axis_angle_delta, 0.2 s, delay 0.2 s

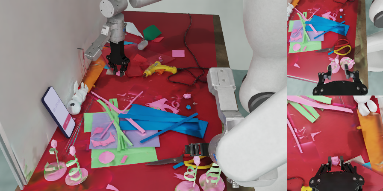R 491 -149 55, 0 0 -100, 90 -44 -1, 22. L 199 339 179, 14 -69 -71, -98 -19 0, 34. Camera 273 820 661, 10 -80 -59, -99 -13 0

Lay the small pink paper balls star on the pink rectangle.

right position: 0.1 -0.3 0.8; rotation: -0.58 -0.81 0.05 0.4; gripper: 2.0
left position: 0.0 0.0 0.0; rotation: -0.67 -0.50 -0.54 0.1; gripper: 3.6
